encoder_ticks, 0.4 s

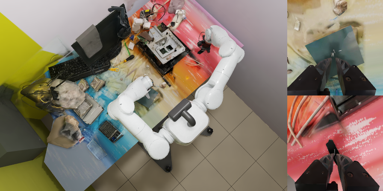R joints -144 22 85 -65 47 -6 46, 284 -621 29, 0 0 -100, 87 -49 0, 9. L joints 153 87 -130 -104 -85 38 -18, 327 5 66, -1 0 -100, -99 16 0, 10. Camera 87 207 1494, 15 -13 -98, -66 -75 -1
404,2295,3020,1306,2585,1980,2570,9,3787,3033,568,867,1082,2476,1839,10

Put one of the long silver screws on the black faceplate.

370,2300,3037,1312,2582,1960,2562,10,3787,3033,568,867,1082,2476,1839,10
